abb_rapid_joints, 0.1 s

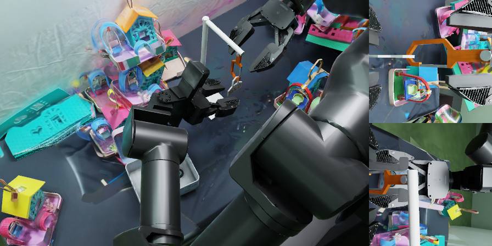R joints 62 -127 -18 -123 -63 -22 10, 307 -46 275, 6 86 -50, 99 -10 -4, 60. L joints -12 44 -39 -112 15 17 -57, 298 2 188, -11 -86 -50, -99 10 5, 36. Camera -22 469 1084, 33 -33 -89, -70 -71 0
T_ROB_R: MoveAbsJ [62.1,-126.9,-17.9,-123.4,-63.1,-22.1,9.7], vmax, fine, tool0;
T_ROB_R: g_MoveTo 59.8;
T_ROB_L: MoveAbsJ [-12.3,44.3,-39.5,-112.1,14.8,17.4,-57.0], vmax, fine, tool0;
T_ROB_L: g_MoveTo 35.6;

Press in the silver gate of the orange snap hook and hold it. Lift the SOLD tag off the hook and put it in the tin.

T_ROB_R: MoveAbsJ [63.0,-127.6,-18.5,-123.1,-63.2,-22.1,9.0], vmax, fine, tool0;
T_ROB_R: g_MoveTo 59.6;
T_ROB_L: MoveAbsJ [-12.3,43.5,-39.7,-111.7,14.2,17.4,-56.3], vmax, fine, tool0;
T_ROB_L: g_MoveTo 36.4;
